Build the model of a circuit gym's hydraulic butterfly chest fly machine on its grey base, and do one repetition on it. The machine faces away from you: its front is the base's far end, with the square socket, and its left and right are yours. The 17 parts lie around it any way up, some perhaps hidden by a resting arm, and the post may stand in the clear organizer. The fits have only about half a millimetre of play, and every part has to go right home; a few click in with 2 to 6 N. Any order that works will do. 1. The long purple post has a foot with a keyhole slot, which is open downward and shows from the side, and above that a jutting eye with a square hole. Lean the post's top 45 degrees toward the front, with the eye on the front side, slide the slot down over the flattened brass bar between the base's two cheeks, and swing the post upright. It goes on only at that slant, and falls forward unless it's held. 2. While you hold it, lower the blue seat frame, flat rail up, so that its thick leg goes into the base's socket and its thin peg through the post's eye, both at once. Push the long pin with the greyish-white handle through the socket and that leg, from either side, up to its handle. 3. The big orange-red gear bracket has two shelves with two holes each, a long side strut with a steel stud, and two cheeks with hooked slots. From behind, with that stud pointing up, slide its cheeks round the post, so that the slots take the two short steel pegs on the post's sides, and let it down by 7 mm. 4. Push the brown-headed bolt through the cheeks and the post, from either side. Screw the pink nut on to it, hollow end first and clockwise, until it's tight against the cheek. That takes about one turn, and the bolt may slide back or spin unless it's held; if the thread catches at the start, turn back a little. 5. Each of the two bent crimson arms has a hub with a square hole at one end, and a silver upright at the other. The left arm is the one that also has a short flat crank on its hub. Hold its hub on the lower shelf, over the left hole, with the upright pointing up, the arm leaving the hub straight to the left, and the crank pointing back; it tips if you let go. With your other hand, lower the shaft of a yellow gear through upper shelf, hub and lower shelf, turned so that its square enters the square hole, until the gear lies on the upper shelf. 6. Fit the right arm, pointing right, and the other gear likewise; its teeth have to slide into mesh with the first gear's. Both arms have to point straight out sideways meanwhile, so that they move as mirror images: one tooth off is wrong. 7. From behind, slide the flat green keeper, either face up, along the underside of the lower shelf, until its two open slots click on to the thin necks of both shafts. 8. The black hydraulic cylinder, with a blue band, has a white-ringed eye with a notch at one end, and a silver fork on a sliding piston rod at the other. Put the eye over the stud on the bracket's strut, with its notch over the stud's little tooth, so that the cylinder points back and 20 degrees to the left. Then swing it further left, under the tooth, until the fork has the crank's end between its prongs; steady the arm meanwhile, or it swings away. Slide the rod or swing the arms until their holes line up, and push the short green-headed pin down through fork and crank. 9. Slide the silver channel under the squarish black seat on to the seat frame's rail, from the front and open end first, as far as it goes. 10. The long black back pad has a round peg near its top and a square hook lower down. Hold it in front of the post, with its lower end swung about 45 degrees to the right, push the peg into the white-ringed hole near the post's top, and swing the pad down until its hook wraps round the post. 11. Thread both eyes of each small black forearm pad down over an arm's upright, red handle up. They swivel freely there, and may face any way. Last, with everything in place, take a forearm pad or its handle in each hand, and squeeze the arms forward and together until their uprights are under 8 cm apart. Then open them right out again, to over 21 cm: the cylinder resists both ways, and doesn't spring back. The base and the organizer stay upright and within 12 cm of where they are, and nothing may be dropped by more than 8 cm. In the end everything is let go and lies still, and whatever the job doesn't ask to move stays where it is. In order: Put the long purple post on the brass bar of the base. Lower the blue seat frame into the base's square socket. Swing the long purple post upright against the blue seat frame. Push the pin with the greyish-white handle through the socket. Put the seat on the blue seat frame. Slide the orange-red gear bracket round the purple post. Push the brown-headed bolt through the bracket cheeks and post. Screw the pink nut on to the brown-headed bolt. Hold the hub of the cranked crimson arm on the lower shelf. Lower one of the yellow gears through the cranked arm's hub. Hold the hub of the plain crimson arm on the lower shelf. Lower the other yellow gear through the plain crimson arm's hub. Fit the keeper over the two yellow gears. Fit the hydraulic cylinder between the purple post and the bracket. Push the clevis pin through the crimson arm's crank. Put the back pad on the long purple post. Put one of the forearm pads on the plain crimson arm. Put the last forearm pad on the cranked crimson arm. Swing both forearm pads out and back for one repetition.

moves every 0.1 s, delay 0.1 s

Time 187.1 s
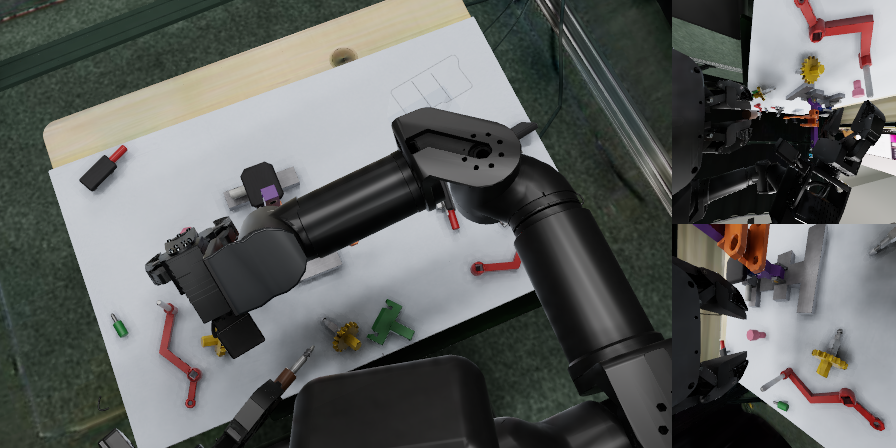C573 R442744315475588540416500446062e538670316 L480731262561518577509402516019e400657170

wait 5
R498507505501500500478
R496513508501500500478
R497515506500500499483
R497512505500500499493
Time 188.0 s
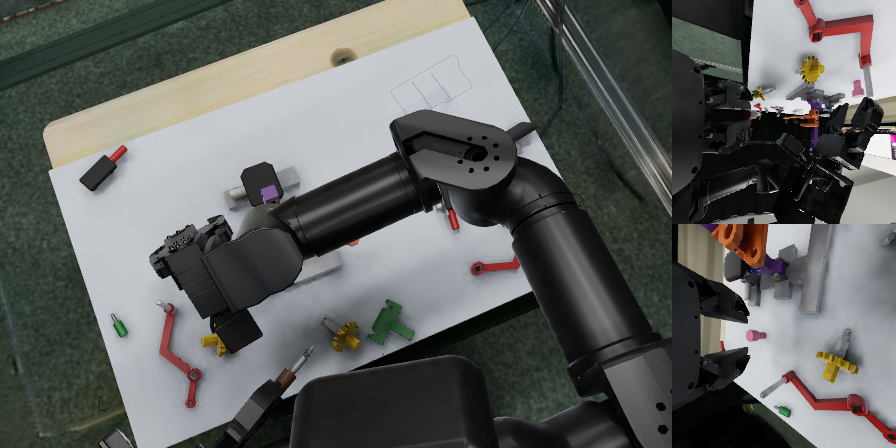C573 R441747318475588541415501447045e538671315 L480731262561518577509402516019e400657170

R497509504
R498508503e500510497
R499507502e501511497
R499505499
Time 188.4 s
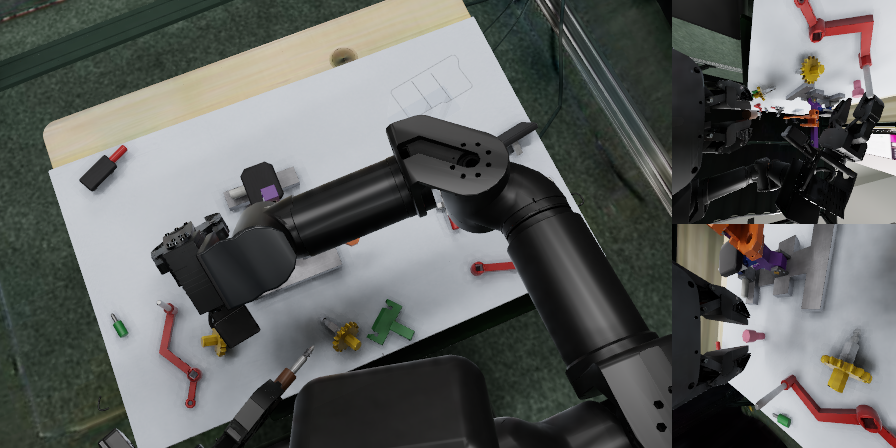C573 R440751320475587542416502446041e537673314 L480731262561518577509402516019e400657170

R499503501
R498504501
R498505501
R498505501
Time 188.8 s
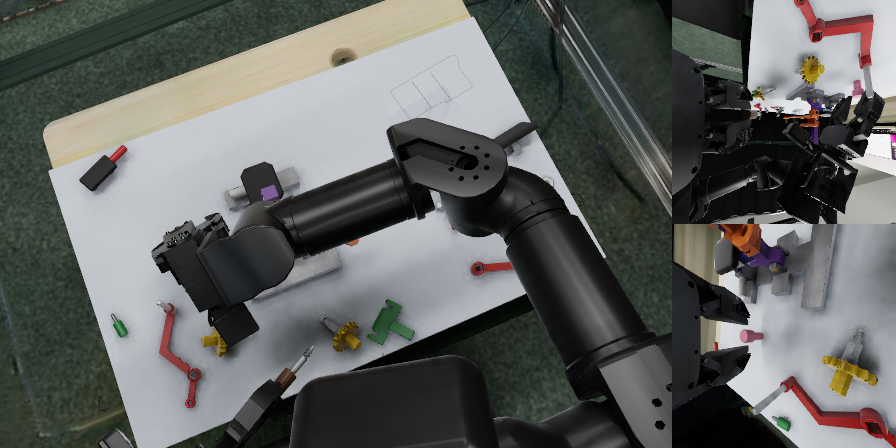C573 R439752320475588541415501447041e537675314 L480731262561518577509402516019e400657170

R499503500500500500460
R500502500500500500460e501506499
R500501499500500500470e502505499
R500501499499500500474
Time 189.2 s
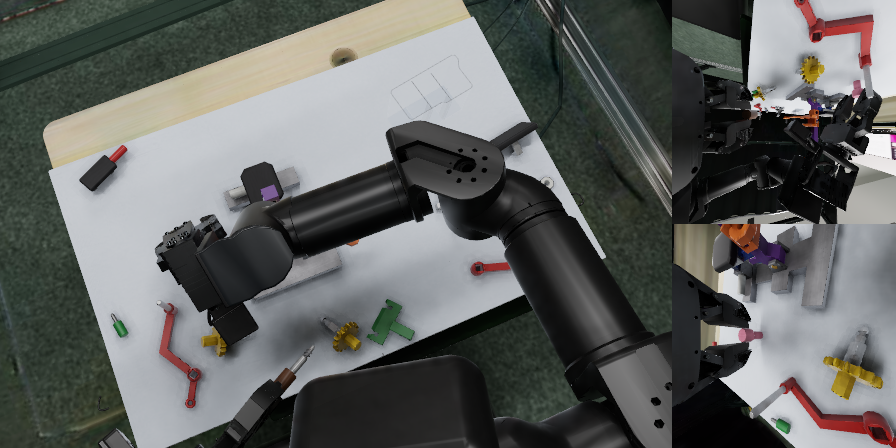C573 R439753321475587542415501447027e536676313 L480731262561518577509402516019e400657170

R500501499499500500474
R501501499499500500474
hold
hold
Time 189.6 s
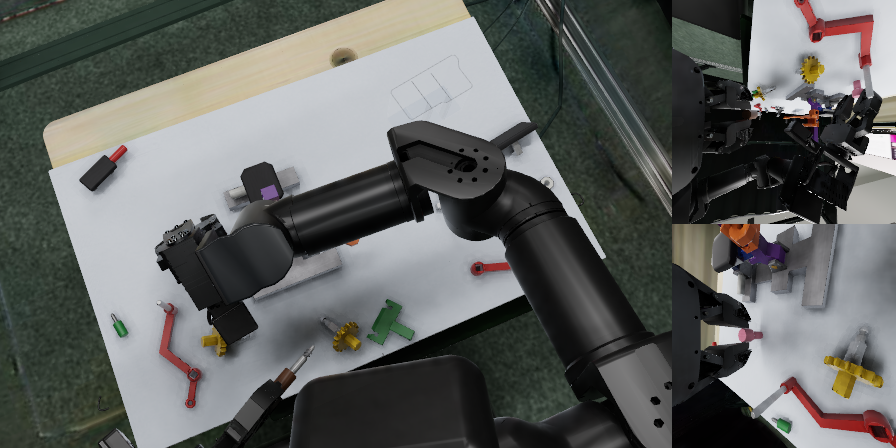C573 R439753321475588541415501447027e537676313 L480731262561518577509402516019e400657170

R500501498
R500501498
R500501498
R500501498
R500501498
R500501498
R500501498
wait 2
R500486499
R500471499
R497469505
R496474513494500504490
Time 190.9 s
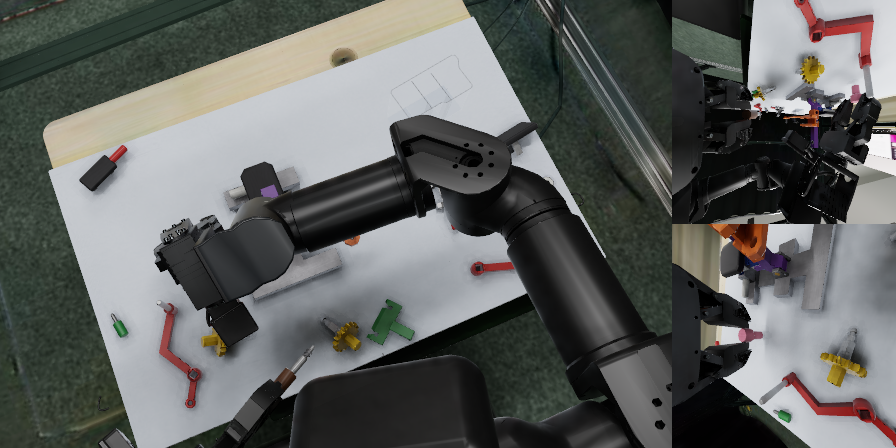C573 R439749319476589539416501446027e537674314 L480731262561518577509402516019e400657170

R497477518486500506490
R499475527488503507490 L490492507501502500490
R501480523490502506490 L480483514501503499490
R502484518490501505490 L473478521502503500490
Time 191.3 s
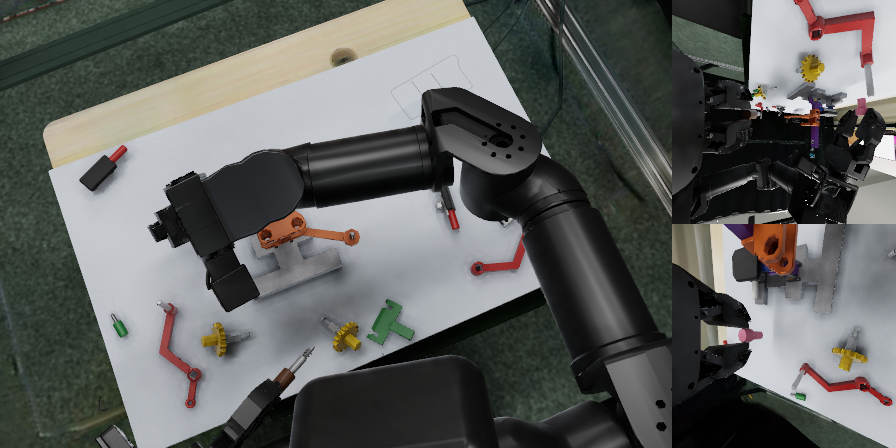C573 R439740323469592523416485447027e542670318 L478729263563518575508402517020e400655169

R501488516495502503490 L483486513
R503488515495502503490 L483488515502502501490
R506488513491501505490 L479486519501503500490
R508485522490503505490 L473483525503503501490
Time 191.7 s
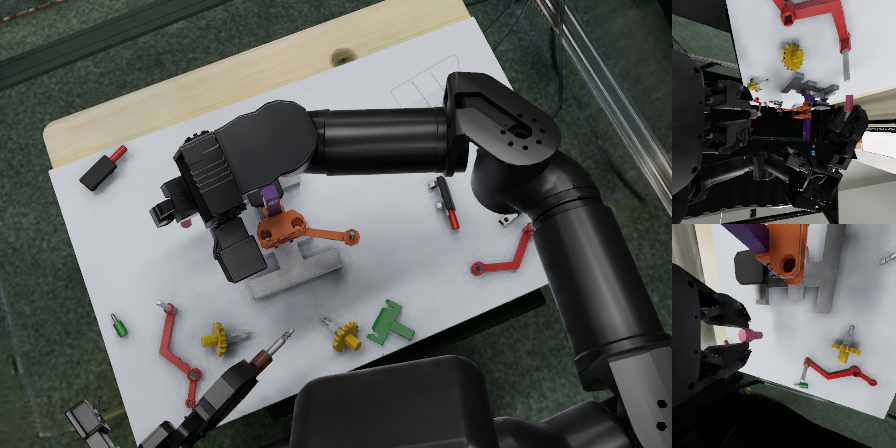C573 R440736327464593510417474450027e546668319 L470723269567516573507401515019e400653168

R504490516495502503490 L484490516502502501490
R505490515495502504490 L485491517502503501490
R509490513491502505490 L481490521501504500490
R513489520491504505490 L474487529502503500490
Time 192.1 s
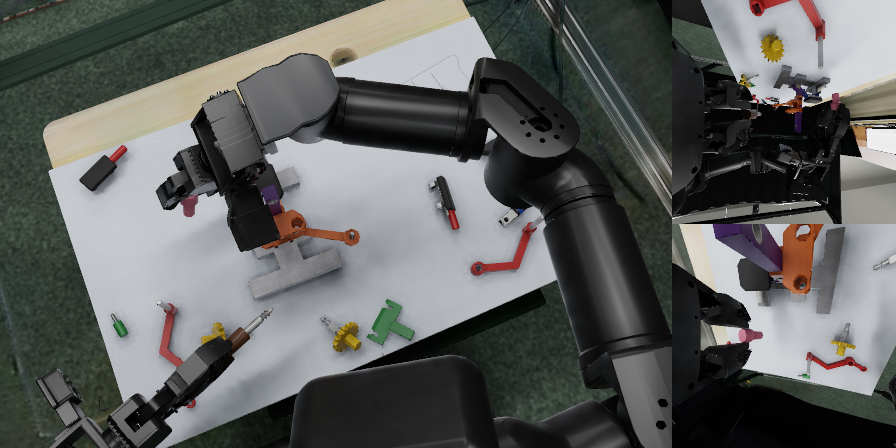C573 R442732330459591499419463455027e550667321 L463719276570515570508401513019e399654171

R507493514495502503490 L484492518
R509493513495502503490 L485494518502502500490
R512491513491503505490 L482494523501504499490
R516491519490504505490 L476491531502504500490
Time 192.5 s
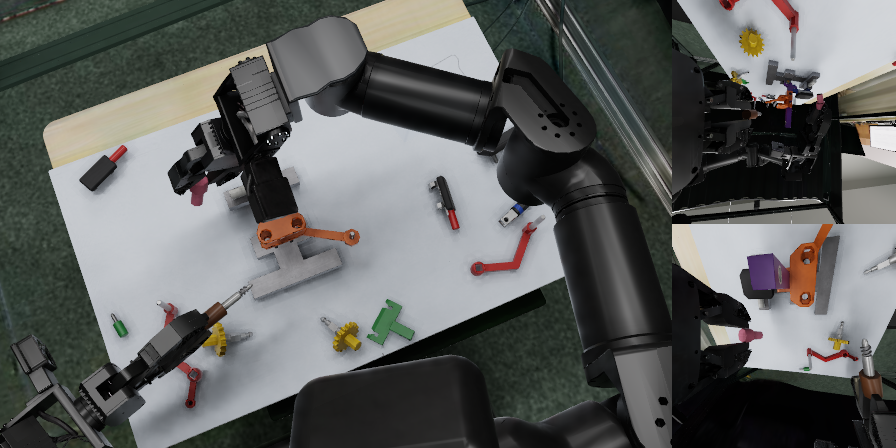C573 R446729334454588489420453462027e554668322 L455716284573513567507401512019e397658176

R510495514495503503490 L485494519
R511495513495503503490 L486496520502502500490
R515494511492503505490 L483498525501504499490
R520494518491505505490 L478496532502504500490
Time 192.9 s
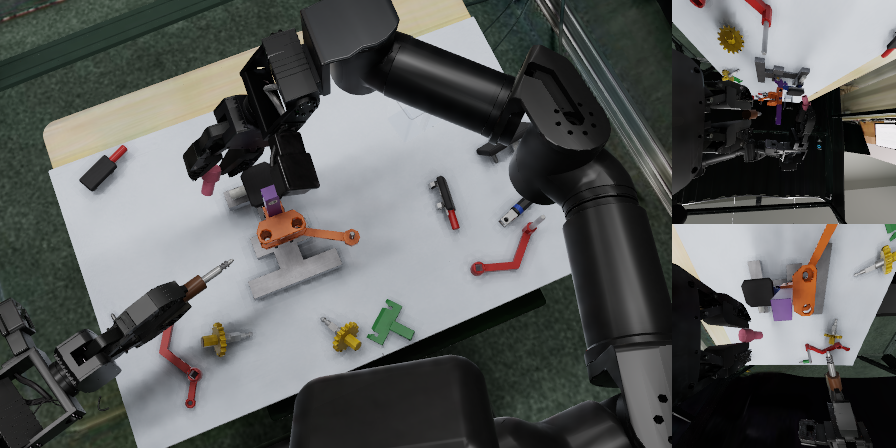C573 R451727338448583480422445470027e558668322 L448714293577512563507401510019e394663185

R512497512494503503490 L486497520
R512497511495503503490 L488500521502502500490
R516495510492504505490 L486504526502504499490
R522497515491506506490 L482504533502505499490
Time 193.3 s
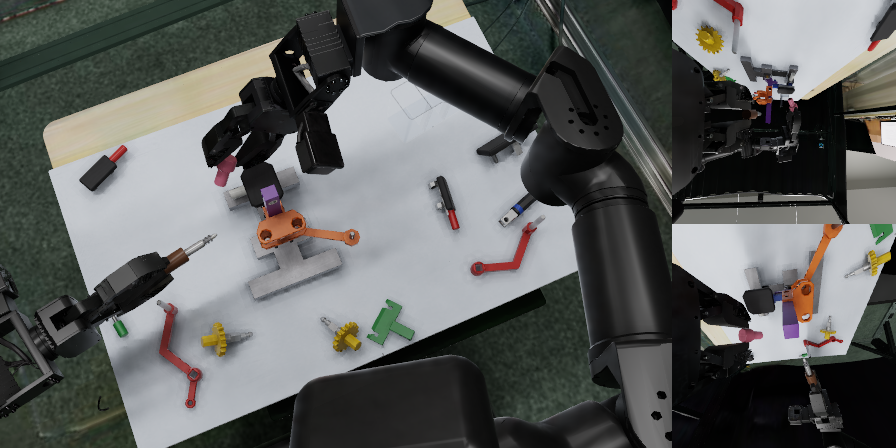C573 R457725341442577472425437480027e562670323 L442715302580510560506401508020e393669197

R514499511495504503490 L489502520501503500490e504516528
R515499509495504503490 L493509519502503500490e507518530
R518497509492505505490 L494519522502506498490
R525501513491506505490 L496523527502507499490
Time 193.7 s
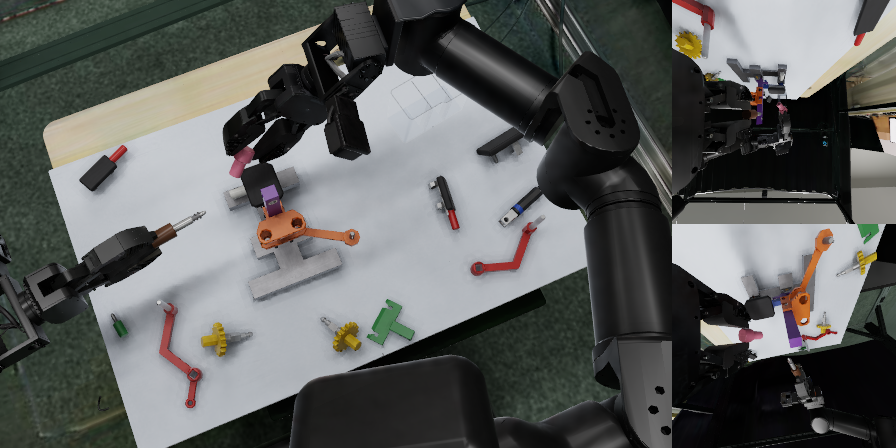C573 R462724343437570468428431490027e567672323 L438716310583508556505400505020e394675210

R523501510491506505490 L503525518502506499490
R524501509491507505490 L512531506501505499490
R524502508492507505490 L516536500501506500490
R523504505492507505490 L518533493501505500490
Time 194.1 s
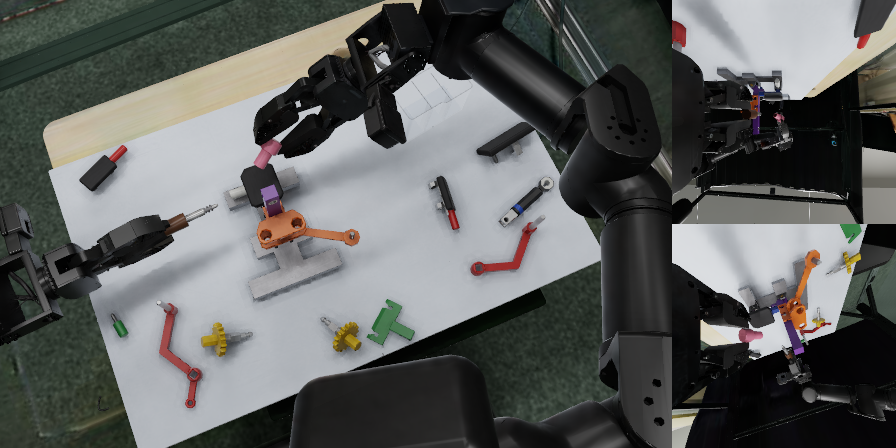C573 R473724347427559464435425509027e576677321 L440728317588503547503400501020e401683229

R522504503492508505490 L520530489501504500490
R523506503492508504490 L521529485500504499490
R513503502496505502490 L515518491
R516506500495507503490 L514507500
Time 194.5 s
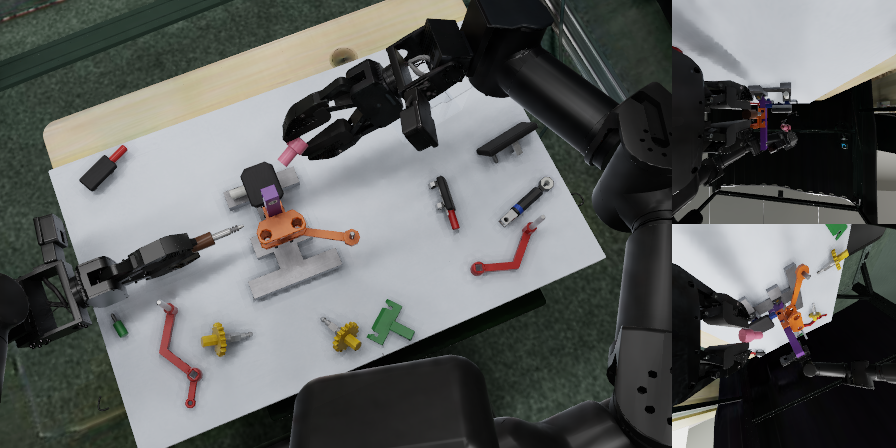C573 R481726348420550466442423524027e588680318 L447740313591502542502400500020e405688232

R524507498491511506490 L517501507
R530518495489514505490 L515499505
R524518489490515505490 L506499502
R519520482491515503490
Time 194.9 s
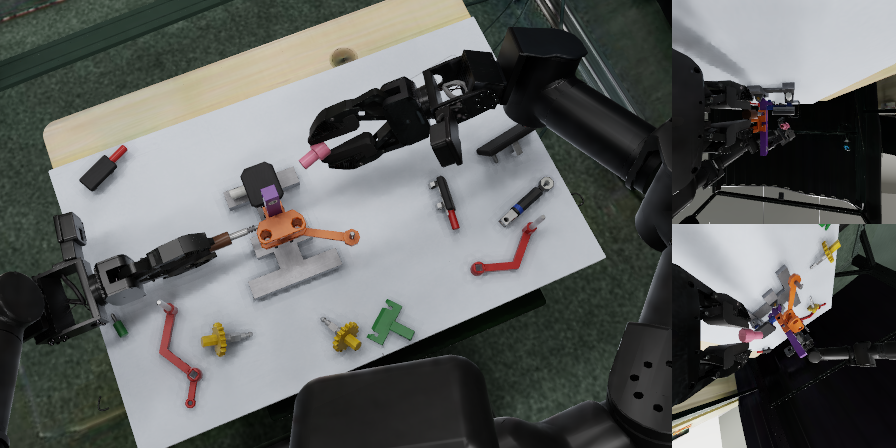C573 R490729347411538475454423544027e601683312 L453741315591502541502400500020e406690232

R516523478492515502490
R507521475494513501490
R503519477496510500490
R499513480497507500490
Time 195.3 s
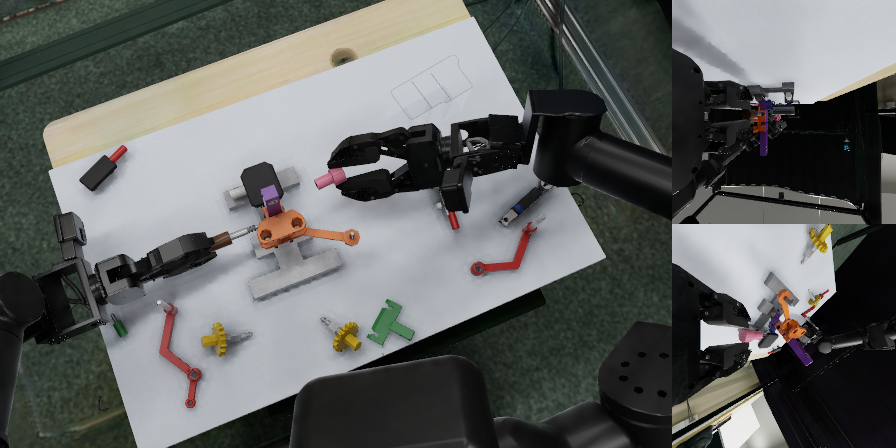C573 R496738340406533492469427561027e616682303 L453741315591502541502400500020e406690232

R500512486498506499490
R500508491499504499490
R497503494
R494500498
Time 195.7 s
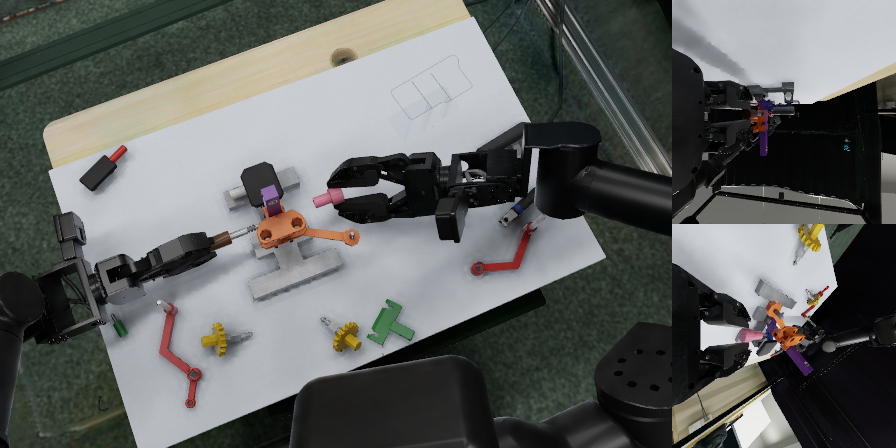C573 R495742335406533498473429565027e620682300 L453741315591502541502400500020e406690232

R493500499
R494500500
R495499500
R495499500
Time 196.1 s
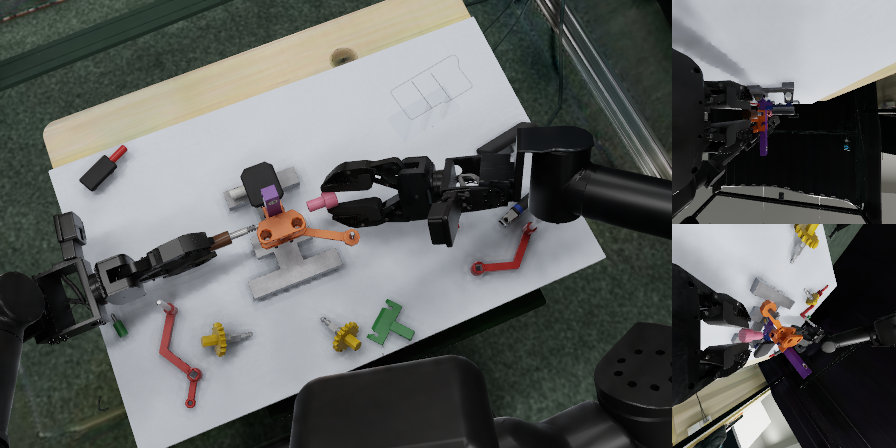C573 R493742333406533498473429566027e620682300 L453741315591502541502400500020e406690232

R495499500
R496499501
R498499502
R499500502
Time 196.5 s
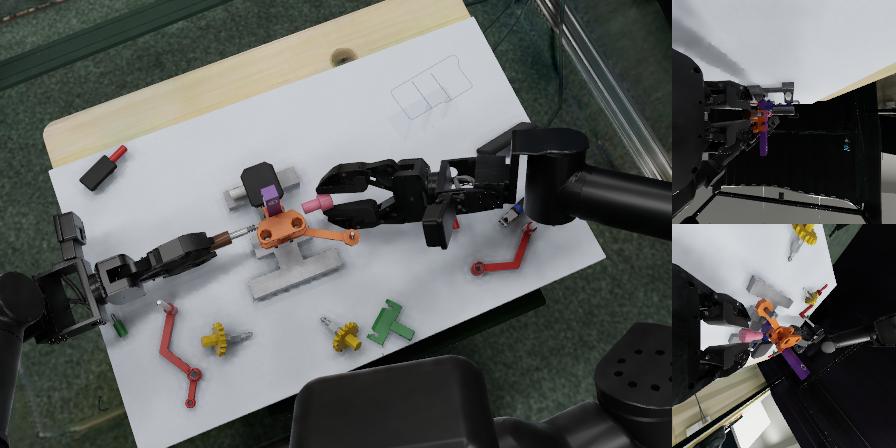C573 R491742333406533498473429566027e619683300 L453741315591502541502400500020e406690232

R499500502
R500500502
R500499503
R500500503
R500500503
R500500503
R501500503
R501500503
R501500503
R501500503
R501500503
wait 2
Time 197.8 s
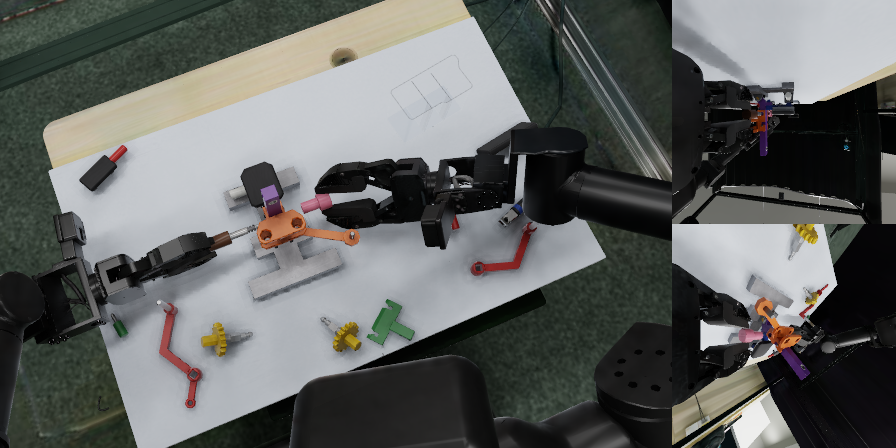C573 R491742333406534498473429565027e619683300 L453741315591502541502400500020e406690232

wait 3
L505500502
L508500503
L509499503
L508499502
L506499501
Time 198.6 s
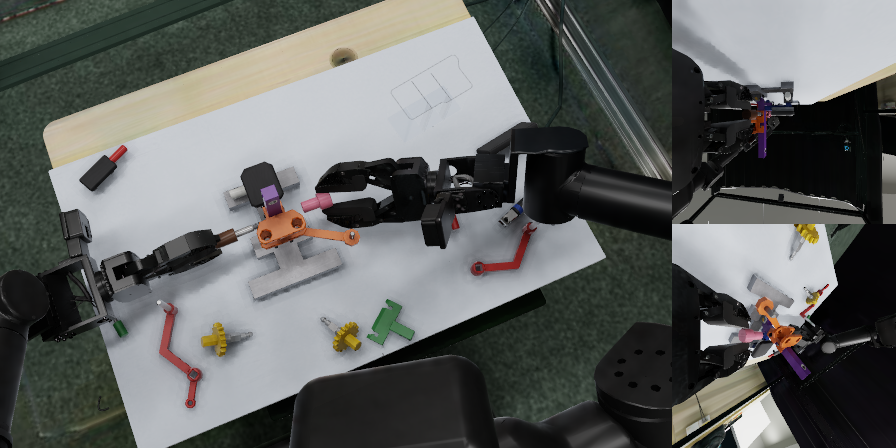C573 R491742333406534498473429565027e619683300 L455741316591502541502400500020e406690232

L505499501
L505500502
L506499502
L506499501
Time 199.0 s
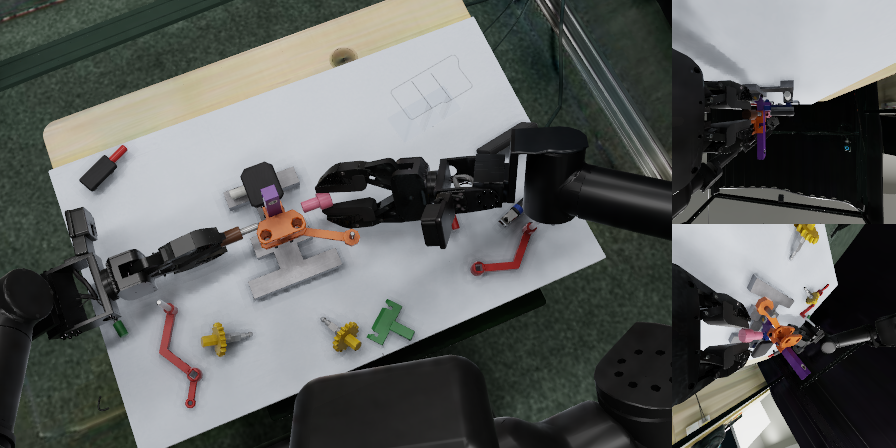C573 R491742333406534498473429565027e619683300 L457741317591502541502400500020e406690232

L504499500
L504499500
L504499500
L504499500
L504499500
L504499500
L504499500
L504499500
L504499500
L504499500
L504499500
L504499500
L504499500
L504499502502501500490
L505500503503502501490
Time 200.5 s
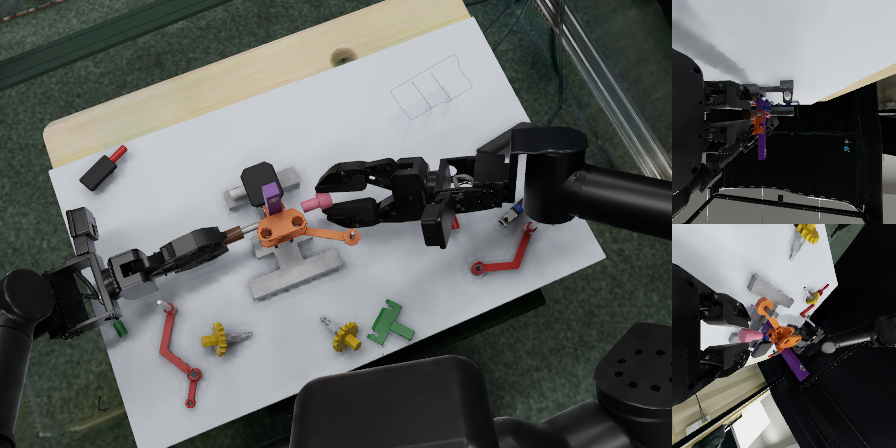C573 R491742333406534498473429565027e619683300 L457741317591502542502400500020e407691232

L505500503502502501490
L504500502
L503500500
L503500500
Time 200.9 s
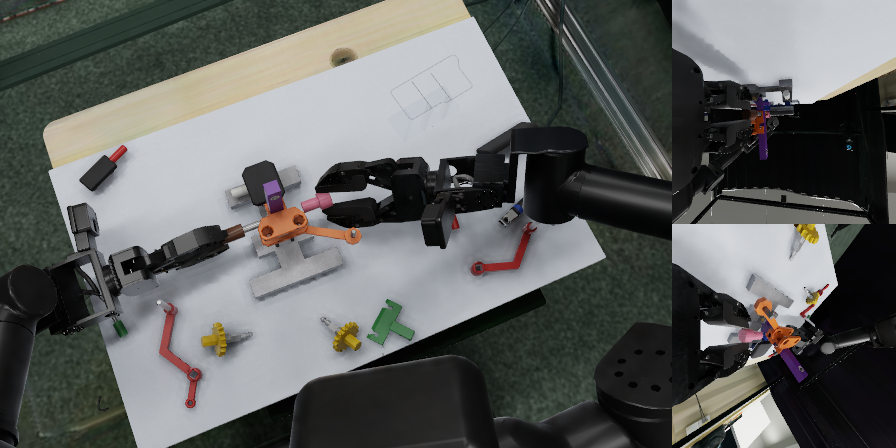C573 R491742333406534498473429565027e619683300 L457741318591502540503400498020e407691234

L503500500
L503500500
L503500500
L503500500
L503500500
L503500500
L503500500
L503500500
L503500500
L501500499
L498500498
L495500497
L493500497
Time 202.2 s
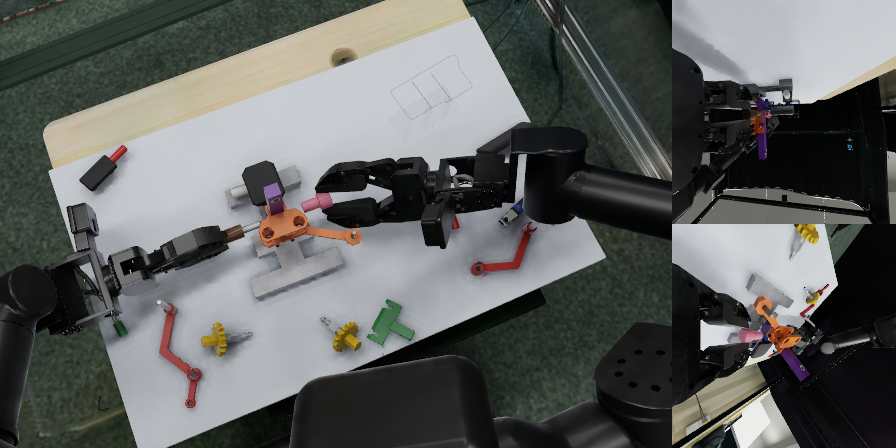C573 R491742333406534498473429565027e619683300 L457741318592502540503400497020e407690234

L496499498504501502490
L499498499508502504490
L501498499505502503490
hold
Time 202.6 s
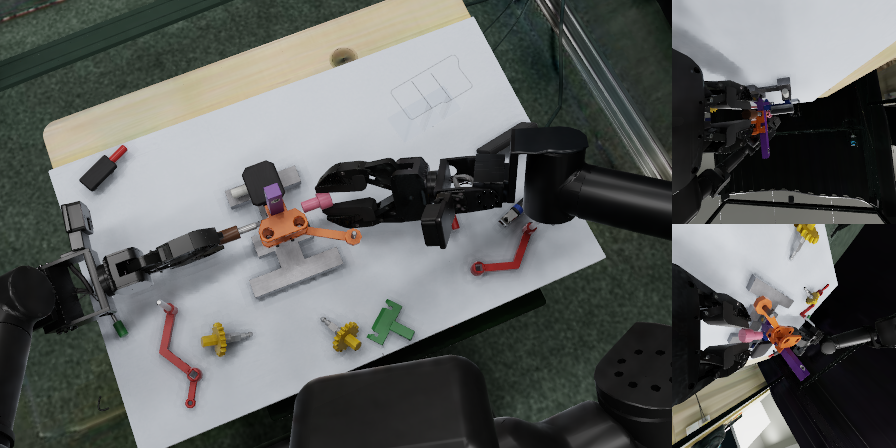C573 R491742333406534498473429565027e619683300 L456741317592503539507401491020e406690233

hold
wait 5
L502500499503499501490
L504499499506499502490
L504499500504499501490
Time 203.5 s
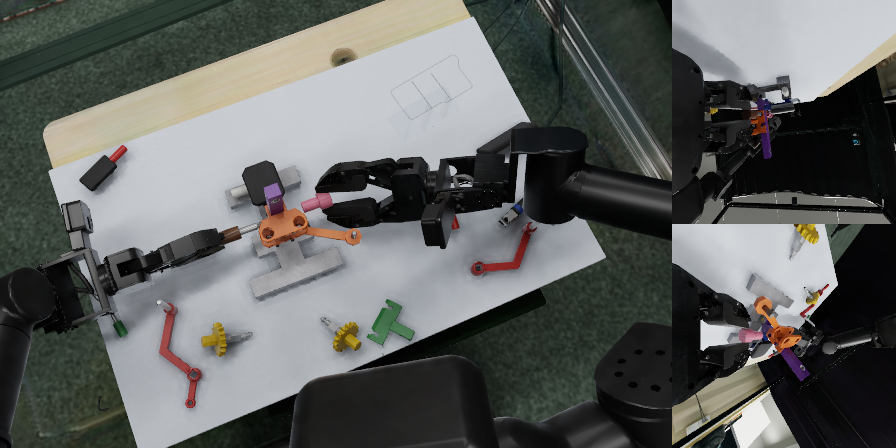C573 R491742333406534498473429565027e619683300 L456741317592503539509401487020e406690232

L505499502
L505499503
L505499503
L504499502
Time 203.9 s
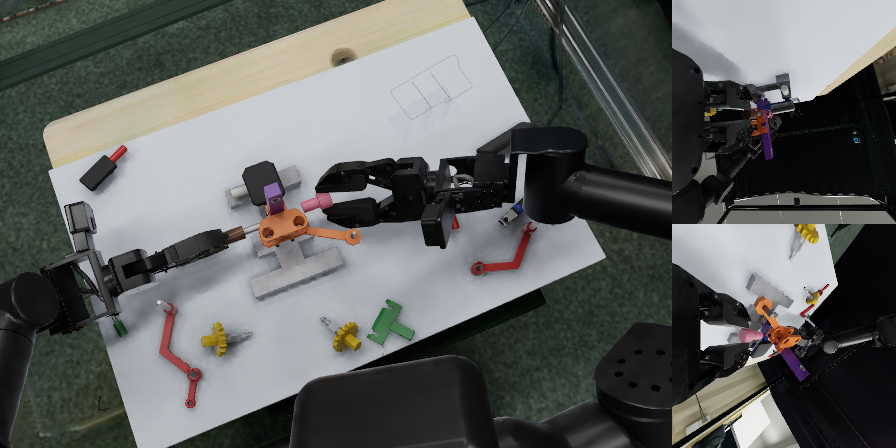C573 R491742333406534498473429565027e619683300 L458741317592504540510402486020e405690230

L503499502
L503499502
L503499502
L503499502
L503499501
L503499501
L503499502
L503499502
L503499501
L503499501
L503499502
L503499502
L504500502502501500490
L505501502
L505500502
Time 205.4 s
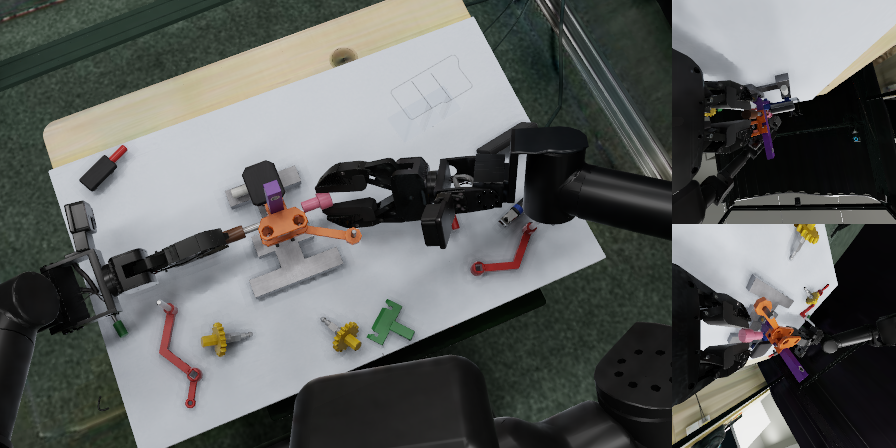C573 R491742333406534498473429565027e619683300 L458741317592503539510402485020e405690230

L504500502
L504500502
L504500502
L504500501
L504500501
L504500501
L504500501
L504500501
L504500501
L504500501
L504500501
L504500501
L501500500
L498500499
L496500498
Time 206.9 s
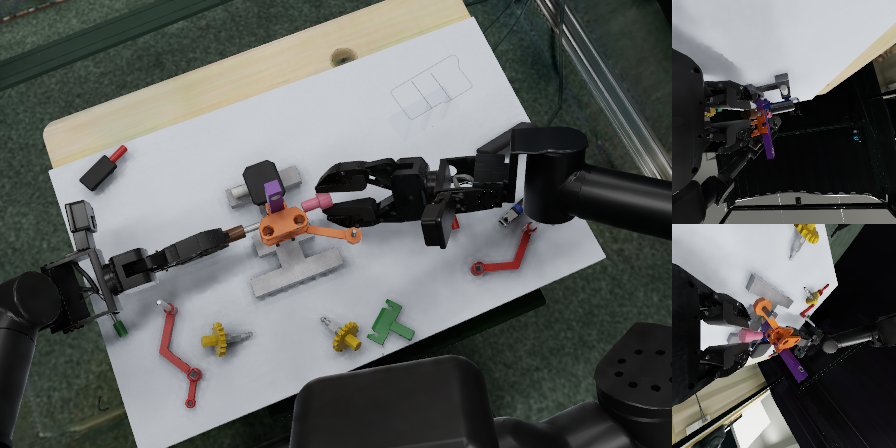C573 R491742333406534498473429565027e619683300 L458741317592503539510402484019e405690230

L494500498
L495500499
L497499501502501501490
L499497502506502502490
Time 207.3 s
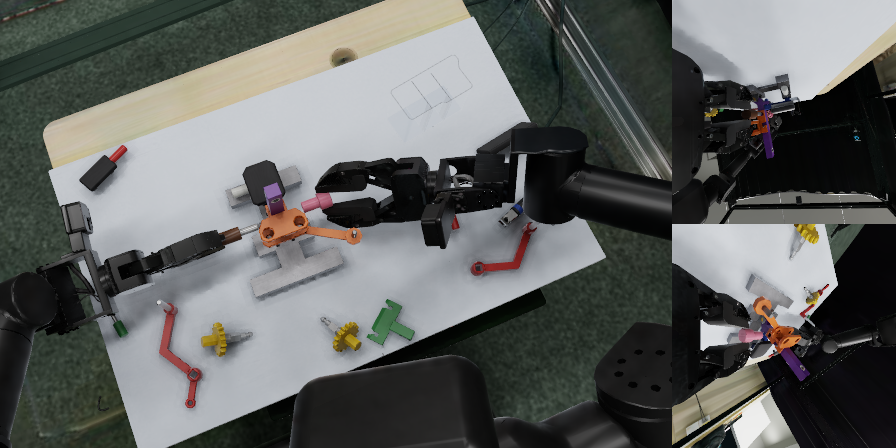C573 R491742333406534498473429565027e619683300 L456741317592503539510402483020e405690230

L501497502505501502490
hold
hold
hold
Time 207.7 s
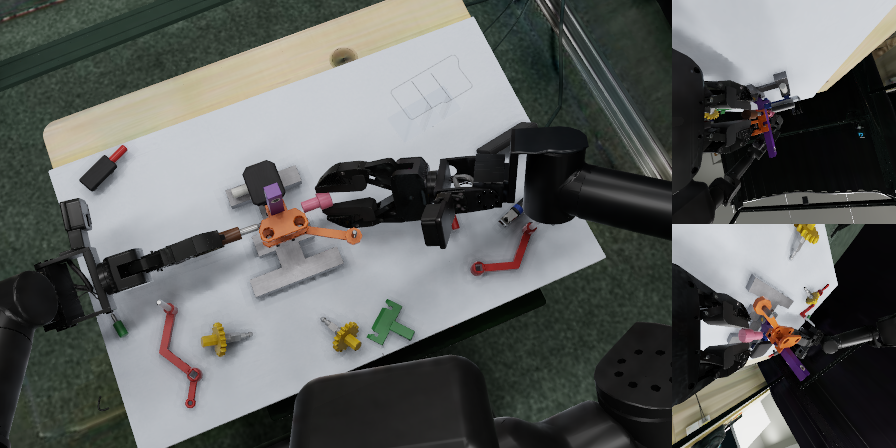C573 R491742333406534498473429565027e619683300 L456740317593503537512403479020e405689230

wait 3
L501500500503499500490
L503500500505498501490
L504501500503499501490
L505500500
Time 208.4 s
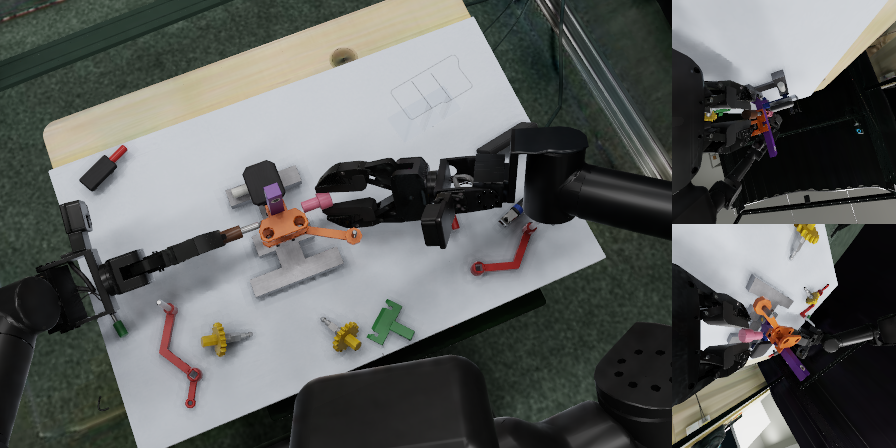C573 R491742333406534498473429565027e619683300 L457740317592503539513404475020e404690229

L505500502
L505500502
L504500502
L502499501
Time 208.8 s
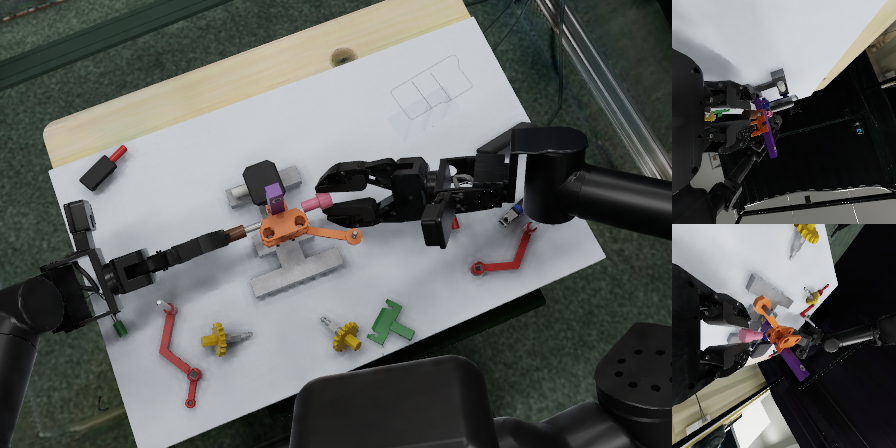C573 R491742333406534498473429565027e619683300 L458740318592503539514404475020e405690228

L502500500
hold
L504500501
L505501503501501500490
L506501503
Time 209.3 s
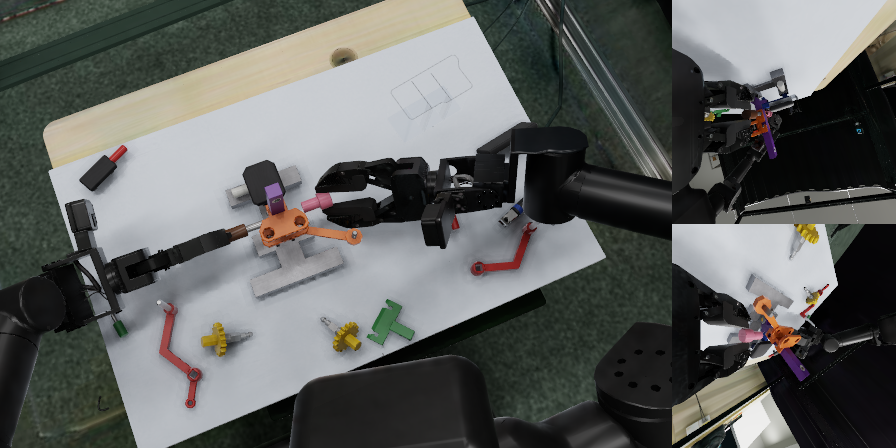C573 R491742333406534498473429565027e619683300 L459740318592502539514404474020e405690229

L506501502
L505501502
L506500502
L504500501
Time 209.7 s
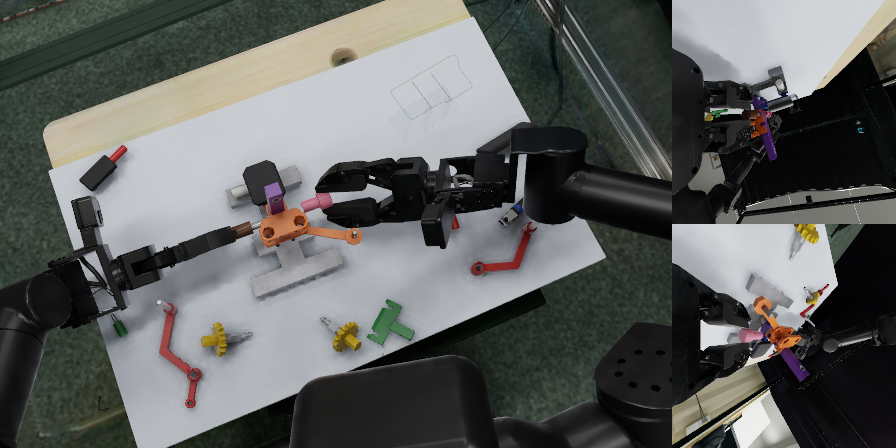C573 R491742333406534498473429565027e619683300 L461740319592502539514405474020e406691230

L502500500
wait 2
L505500502
L509500503502500500490
L508500502
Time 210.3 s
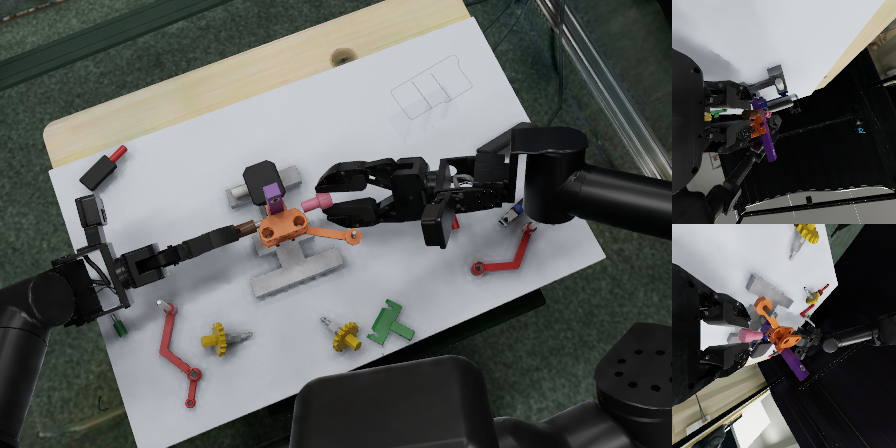C573 R491742333406534498473429565027e619683300 L463740320592502539514405473020e406691230

L506501502
L506500503501500501490
L507500503
L505500501501500501490
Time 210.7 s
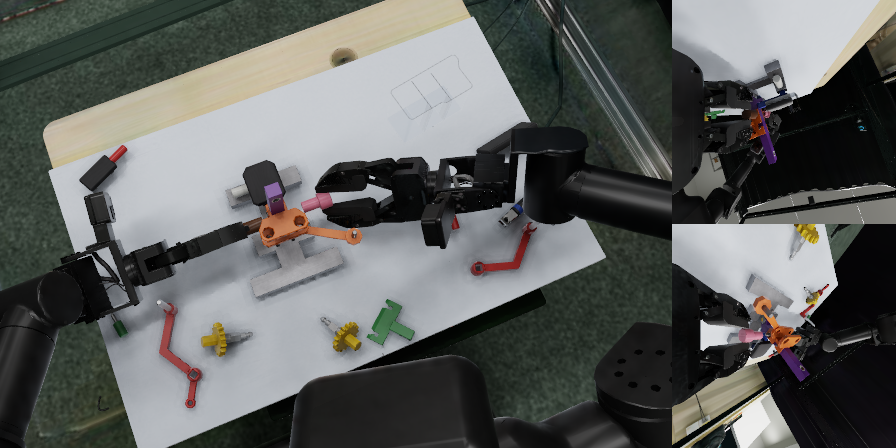C573 R491742333406534498473429565027e619683300 L465741321592502539514405471020e406692230

L503500501
L502500501
L502501501
L502501501
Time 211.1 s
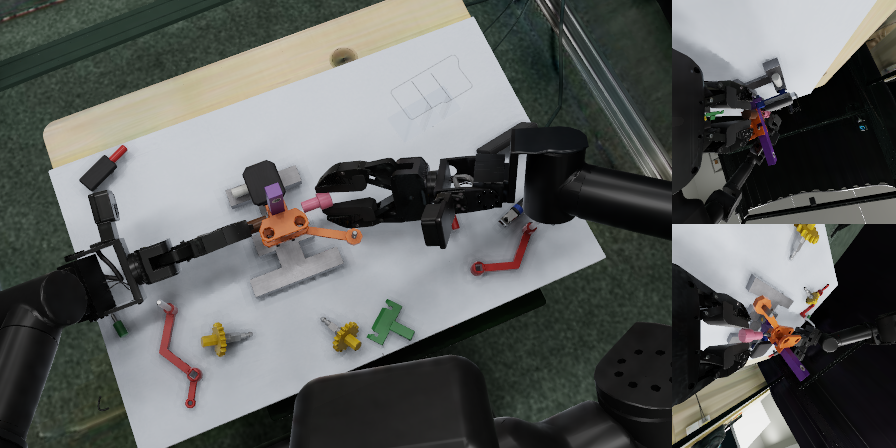C573 R491742333406534498473429565027e619683300 L467741321592502539515406470020e407692230

hold
hold
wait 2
R497500499499499503490
R495501498498498505490
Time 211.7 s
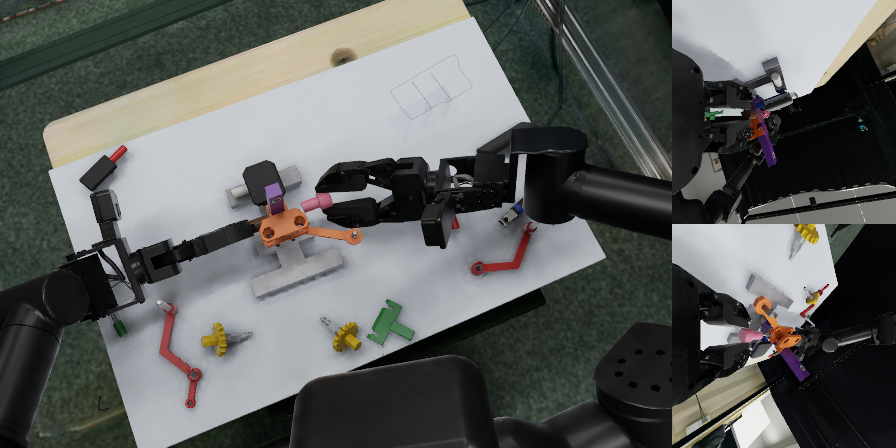C573 R491741333406533498474429565027e619683300 L467741322592502539515406470020e407692230

R497503498498499503490
R498503499
R496500498
R495500497
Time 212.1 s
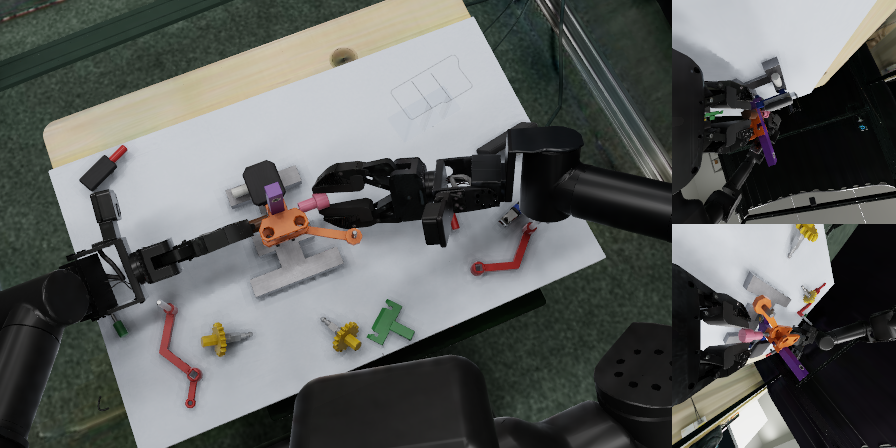C573 R489742333405530496475429566027e617685301 L467741322592502539515406470020e407693230

R495500496
R495499496
R495499497
R496500497
